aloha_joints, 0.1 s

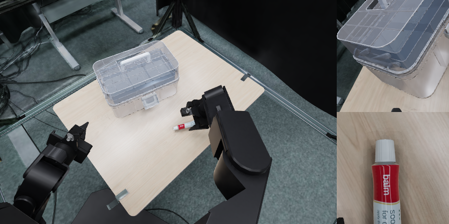R joints -73 5 94 -32 32 61 -57, 548 -50 42, -23 47 -85, 74 66 16, 69. L joints -11 -4 -16 148 -32 -8 -71, 298 188 236, 92 21 -32, 3 -88 -48, 0. Camera 182 -137 744, 45 22 -86, 45 -89 0
[-0.192, -0.076, -0.276, 2.586, -0.550, -0.137, -1.231, 0.00, -1.281, 0.088, 1.649, -0.566, 0.559, 1.061, -0.997, 0.69]

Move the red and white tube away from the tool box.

[-0.192, -0.076, -0.276, 2.586, -0.550, -0.137, -1.231, 0.00, -1.258, 0.070, 1.667, -0.537, 0.571, 1.043, -1.015, 0.62]
